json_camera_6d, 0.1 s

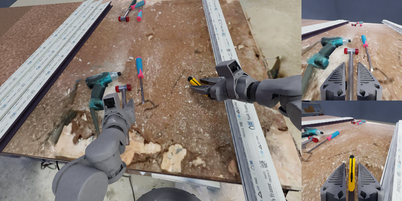R 209 -72 628, -36 -18 91, 81 -54 22, 49. L -114 9 624, -5 -35 94, 98 -20 -2, 50. Camera 537, -12 -52 -85
{"right": {"position": [0.209, -0.072, 0.628], "rotation": [-0.453, -0.823, -0.343, 0.813, -0.539, 0.218], "gripper": 0.049}, "left": {"position": [-0.114, 0.009, 0.624], "rotation": [-0.198, -0.915, -0.353, 0.979, -0.203, -0.024], "gripper": 0.050}}

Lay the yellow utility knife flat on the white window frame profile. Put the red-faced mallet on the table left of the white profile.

{"right": {"position": [0.209, -0.071, 0.627], "rotation": [-0.453, -0.825, -0.337, 0.816, -0.536, 0.215], "gripper": 0.049}, "left": {"position": [-0.114, 0.009, 0.624], "rotation": [-0.198, -0.915, -0.353, 0.979, -0.203, -0.024], "gripper": 0.050}}
